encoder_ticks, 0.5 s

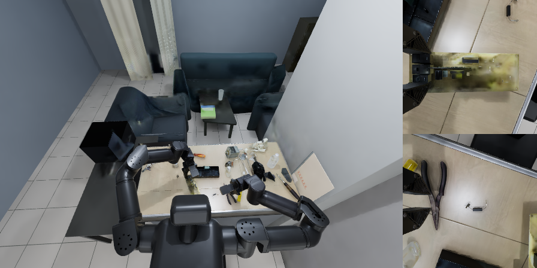R joints -74 -86 86 -147 2 36 63, 324 -240 105, 17 16 -97, 91 37 22, 19. L joints -113 20 -126 -91 22 -8 -64, 424 41 98, -11 0 -99, -40 92 5, 43. Camera -90 -58 1208, 64 2 -77, 2 -100 -1
1211,1065,3021,374,2070,2463,2767,19,760,2273,610,1015,2295,1961,1317,43

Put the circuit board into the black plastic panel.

1211,1065,3021,374,2070,2463,2767,20,793,2276,665,1012,2403,2198,1307,26
